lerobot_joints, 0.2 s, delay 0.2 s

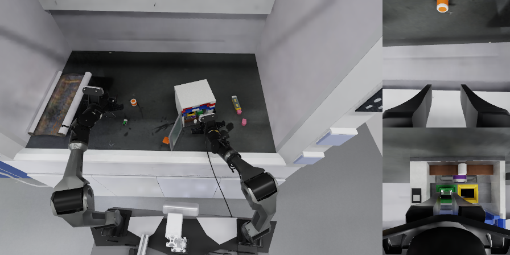R joints 29 105 -63 33 -13 -28, 474 -74 75, 85 31 -42, -34 94 1, 18. L joints 14 88 -76 -44 25 49, 469 337 225, 91 -10 -41, 10 99 0, 37. Camera -86 -37 940, 51 2 -86, 6 -100 1
{"right_j1.pos": 29.2, "right_j2.pos": 105.2, "right_j3.pos": -63.4, "right_j4.pos": 33.5, "right_j5.pos": -12.9, "right_j6.pos": -28.0, "right_grip.pos": 21, "left_j1.pos": 13.7, "left_j2.pos": 87.6, "left_j3.pos": -75.6, "left_j4.pos": -43.8, "left_j5.pos": 25.5, "left_j6.pos": 48.6, "left_grip.pos": 44}

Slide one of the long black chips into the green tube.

{"right_j1.pos": 29.1, "right_j2.pos": 106.4, "right_j3.pos": -64.8, "right_j4.pos": 33.9, "right_j5.pos": -12.5, "right_j6.pos": -28.4, "right_grip.pos": 0, "left_j1.pos": 13.7, "left_j2.pos": 87.6, "left_j3.pos": -75.6, "left_j4.pos": -43.8, "left_j5.pos": 25.5, "left_j6.pos": 48.6, "left_grip.pos": 44}
